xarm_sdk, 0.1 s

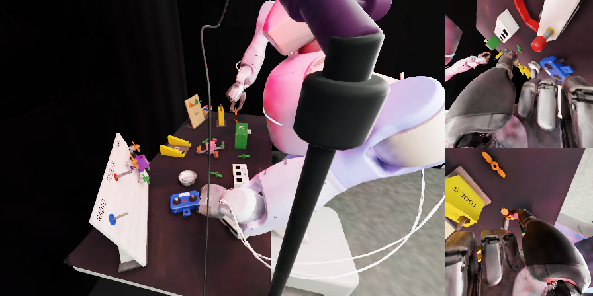R 319 -335 115, 1 -11 -99, -84 -54 5, 14, tips -47 -78 196, -45 -99 196, -28 -75 101, -8 -76 93, 11 -84 84. L 312 368 105, -4 -66 -75, 98 13 -17, 48, tips -52 67 197, -51 125 197, -28 79 96, -7 80 91, 13 87 82. Camera 236 816 597, 12 -82 -55, -99 -15 0
right.set_servo_cartesian([319.2, -335.4, 114.8, 177.0, -5.9, -57.2])
right.set_gripper_position(127)
right.move_thumb(-47.4, -77.6, 196.0)
right.move_index(-45.0, -99.2, 196.1)
right.move_middle(-28.2, -74.5, 100.9)
right.move_ring(-8.4, -76.1, 92.8)
right.move_little(11.3, -83.9, 83.7)
left.set_servo_cartesian([312.2, 368.1, 105.1, -167.2, 39.9, 105.9])
left.set_gripper_position(416)
left.move_thumb(-52.3, 66.6, 197.2)
left.move_index(-50.6, 124.8, 196.7)
left.move_middle(-27.7, 78.8, 96.3)
left.move_ring(-6.8, 80.2, 90.7)
left.move_little(12.5, 86.6, 82.2)

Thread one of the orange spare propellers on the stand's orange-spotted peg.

right.set_servo_cartesian([330.0, -333.3, 120.9, 176.2, -8.8, -55.0])
right.set_gripper_position(50)
right.move_thumb(-47.5, -77.6, 196.0)
left.set_servo_cartesian([315.8, 364.4, 107.0, -165.4, 38.7, 104.5])
left.set_gripper_position(448)
left.move_thumb(-52.2, 66.9, 197.2)
left.move_index(-50.4, 124.4, 196.7)
